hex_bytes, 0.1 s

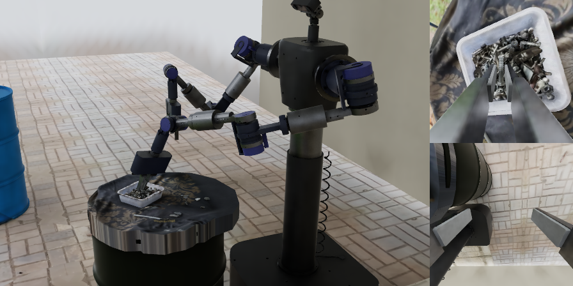R -203 765 2223, 1 100 0, -31 0 95, 90. L -303 833 1752, -39 91 12, 74 23 64, 12. Camera 889, 0 34 94, 100 0 0

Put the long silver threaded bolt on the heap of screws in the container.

800800800800800800014800802806800800800FFF
